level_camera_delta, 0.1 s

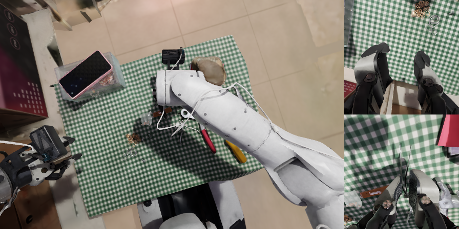R 16 626 105, 0 99 15, 100 -1 3, 9. L -271 475 -79, 42 86 27, 53 0 -85, 30. Camera 683, -1 100 3, 100 1 0

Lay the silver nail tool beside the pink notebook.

R497506527499519501491 L500500500500500500501
